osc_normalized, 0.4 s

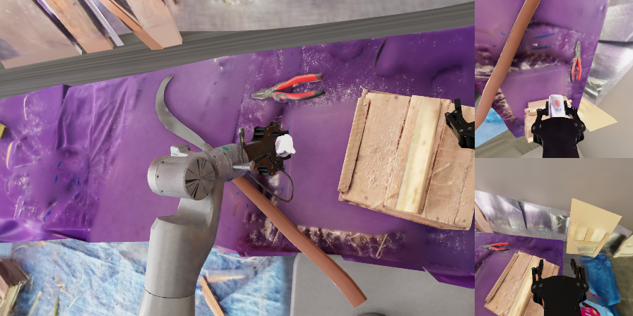R 472 -223 216, 82 11 -57, 14 -99 0, 70. L 432 112 138, 34 -19 -92, 94 2 35, 38. Camera 302 -195 849, 13 49 -86, 8 -87 -48

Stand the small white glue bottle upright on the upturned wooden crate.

[0.000, 0.000, 0.000, 0.000, 0.000, 0.000, -1.00, -0.011, -0.486, 0.013, -0.396, 0.222, 0.082, 1.00]
